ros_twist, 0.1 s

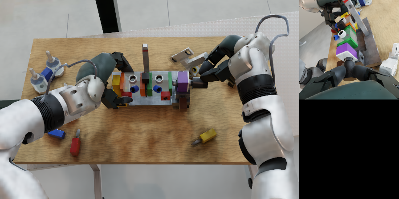R 384 -92 176, -31 81 -50, 84 -2 -55, 11, tips -25 70 121, -22 88 119, -53 37 50. L 366 68 166, -1 -72 -69, 100 -2 1, 53, tips 22 49 121, 24 111 119, 49 35 46. Camera 1 3 803, 46 3 -89, 1 -100 -3

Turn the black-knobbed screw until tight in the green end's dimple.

right_twist: {linear: {x: 0.001, y: -0.002, z: 0.003}, angular: {x: 0.00, y: 0.00, z: 0.00}}
right_gripper: {position: 0.005}
right_thumb: {thumb_x: 0.000, thumb_y: 0.000, thumb_z: 0.000}
right_index: {index_x: 0.000, index_y: 0.000, index_z: 0.000}
right_middle: {middle_x: 0.000, middle_y: 0.000, middle_z: 0.000}
left_twist: {linear: {x: 0.000, y: 0.000, z: 0.000}, angular: {x: 0.00, y: 0.00, z: 0.00}}
left_gripper: {position: 0.008}
left_thumb: {thumb_x: 0.000, thumb_y: 0.000, thumb_z: 0.000}
left_index: {index_x: 0.000, index_y: 0.000, index_z: 0.000}
left_middle: {middle_x: 0.000, middle_y: 0.000, middle_z: 0.000}
